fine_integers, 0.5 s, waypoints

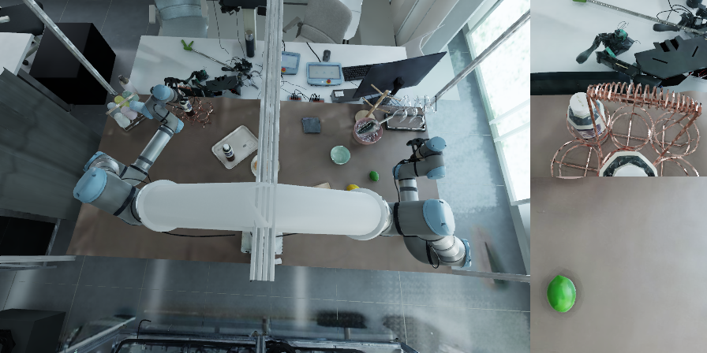R 394 -856 255, 2 -14 -99, 17 -98 14, 88. L 778 546 280, 49 0 -87, -1 -100 0, 32. Camera -142 -11 1583, 31 0 -95, 4 -100 1
39433,-85603,25454,29882,2504,107,8758,77845,54588,28030,-30354,118,-8009,3193

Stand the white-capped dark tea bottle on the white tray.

39435,-85606,25457,29881,2505,108,8760,73191,52193,38447,-30330,132,-8132,909
